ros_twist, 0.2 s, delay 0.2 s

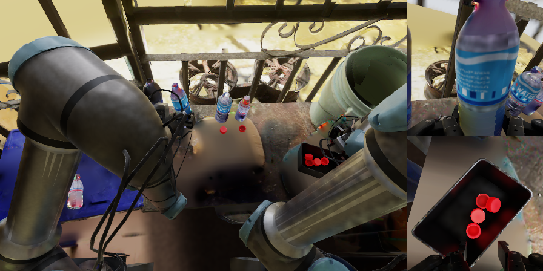R 400 -541 102, 6 -5 -100, 94 35 4, 46. L 547 22 135, 73 -42 -53, -31 -90 30, 55. Camera 78 8 867, 46 -6 -89, -4 -100 5

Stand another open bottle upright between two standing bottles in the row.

right_twist: {linear: {x: 0.000, y: 0.000, z: 0.000}, angular: {x: 0.00, y: 0.00, z: 0.00}}
right_gripper: {position: 0.045}
left_twist: {linear: {x: 0.064, y: -0.043, z: -0.068}, angular: {x: 0.03, y: -0.03, z: -0.01}}
left_gripper: {position: 0.014}
